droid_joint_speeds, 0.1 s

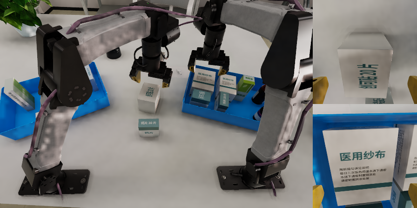R joints 16 117 105 -78 8 34, 381 -222 115, 3 -13 -99, -31 -94 11, 93. L joints -45 130 127 -86 -2 -30, 318 5 119, 3 2 -100, -25 -97 -3, 89. Camera -82 -1 540, 58 -2 -82, -2 -100 1

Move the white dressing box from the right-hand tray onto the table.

[0.00, 0.00, 0.00, 0.00, 0.00, 0.00, 0.00, 0.00, 0.00, 0.00, 0.00, 0.00, 0.00, 0.05]
